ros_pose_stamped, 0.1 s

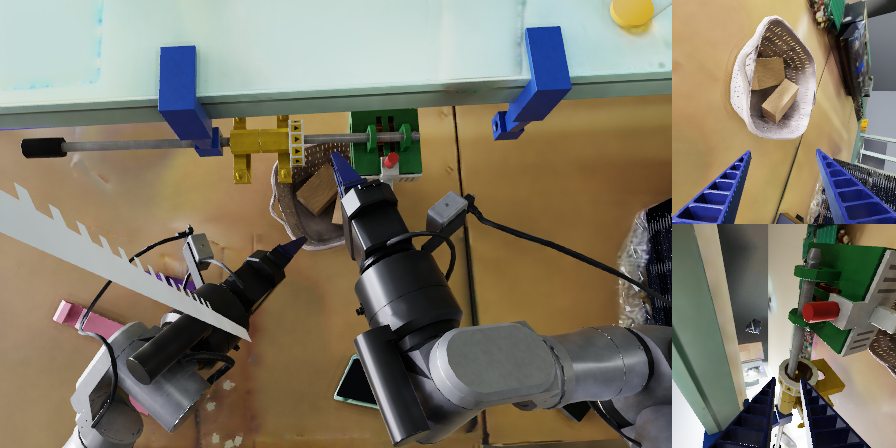R 466 -1 355, 90 28 -33, -32 -8 -94, 27. L 397 71 161, 65 -47 -60, 38 -48 79, 66. Camera 253 2 924, 24 0 -97, 0 -100 0
right_pose: {position: {x: 0.4659, y: -0.0013, z: 0.3551}, orientation: {x: -0.652, y: 0.491, z: -0.339, w: 0.468}}
right_gripper: {position: 0.0267}
left_pose: {position: {x: 0.3967, y: 0.0706, z: 0.1610}, orientation: {x: 0.826, y: 0.341, z: 0.236, w: 0.381}}
left_gripper: {position: 0.0658}

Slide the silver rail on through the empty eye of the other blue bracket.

right_pose: {position: {x: 0.4670, y: 0.0046, z: 0.3481}, orientation: {x: -0.641, y: 0.506, z: -0.328, w: 0.475}}
right_gripper: {position: 0.0262}
left_gripper: {position: 0.0656}
